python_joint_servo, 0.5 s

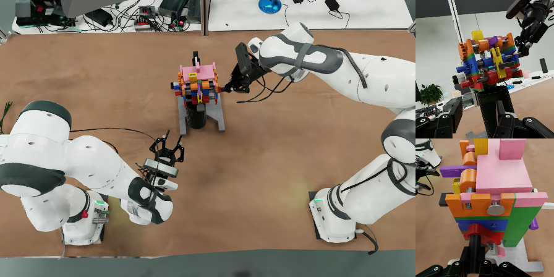R joints 45 1 -10 -126 53 133 -96, 418 -85 285, -10 66 -74, 99 12 -2, 17. L joints -59 15 -34 -161 112 78 -155, 247 135 214, 92 -36 15, -31 -92 -26, 44. Camera -177 3 1172, 39 0 -92, -1 -100 0
right.servo_j([0.786, 0.011, -0.170, -2.196, 0.924, 2.327, -1.672])
right.gripper.move(0.017)
left.servo_j([-1.032, 0.254, -0.587, -2.803, 1.948, 1.360, -2.708])
left.gripper.move(0.044)

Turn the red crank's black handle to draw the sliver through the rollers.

right.servo_j([0.799, -0.025, -0.153, -2.276, 0.985, 2.406, -1.713])
right.gripper.move(0.000)
left.gripper.move(0.045)
